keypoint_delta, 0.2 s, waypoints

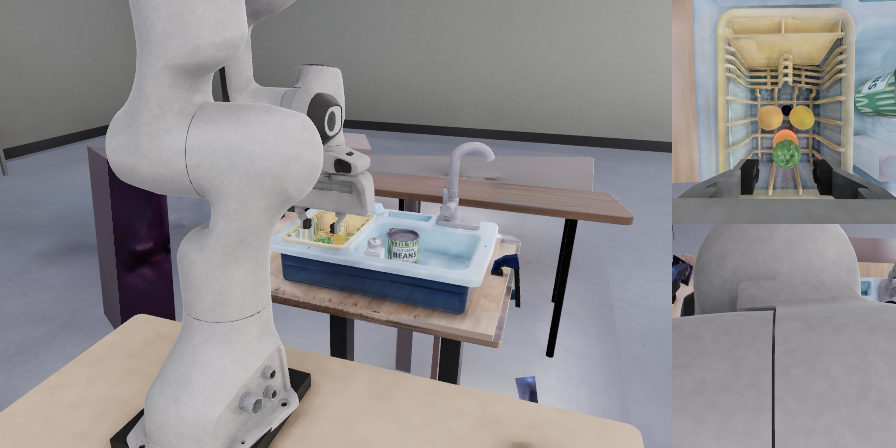R -32 358 891, -1 100 -3, 91 0 -41, 46. Camera 467, 0 37 93, 100 1 0

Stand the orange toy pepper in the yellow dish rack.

R501429497471500519529501493
